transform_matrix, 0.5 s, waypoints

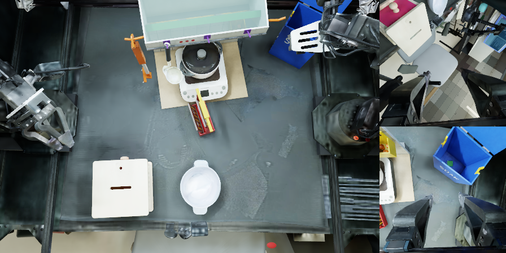R 172 -282 227, 42 -2 -91, 13 -99 8, 44. L -104 274 308, -58 -60 -55, 1 -68 74, 54. Camera -177 14 870, 20 0 -98, 2 -100 0
right matrix: 0.899 0.131 0.418 0.172 0.152 -0.988 -0.018 -0.282 0.411 0.080 -0.908 0.227; gripper: 0.044
left matrix: 0.813 0.013 -0.582 -0.104 -0.421 -0.678 -0.603 0.274 -0.402 0.735 -0.546 0.308; gripper: 0.054

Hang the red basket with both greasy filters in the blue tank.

right matrix: 0.870 0.223 0.440 0.126 0.259 -0.966 -0.022 -0.226 0.420 0.133 -0.898 0.220
left matrix: 0.814 0.020 -0.580 -0.102 -0.414 -0.680 -0.605 0.269 -0.407 0.732 -0.546 0.308; gripper: 0.055
